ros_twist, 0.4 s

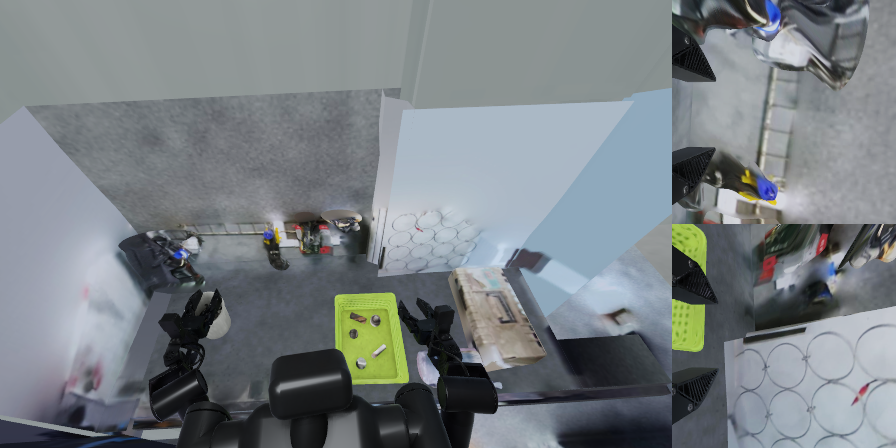R 382 -324 230, 90 16 -41, 11 -98 -15, 58. L 472 369 247, 98 -10 -17, -8 -99 10, 58. Camera -65 -62 1188, 65 -3 -76, -7 -100 -2

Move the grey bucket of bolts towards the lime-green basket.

right_twist: {linear: {x: 0.079, y: 0.005, z: -0.139}, angular: {x: 0.11, y: 0.78, z: 0.02}}
right_gripper: {position: 0.048}
left_twist: {linear: {x: -0.051, y: 0.121, z: -0.062}, angular: {x: -0.45, y: 0.47, z: 0.56}}
left_gripper: {position: 0.049}
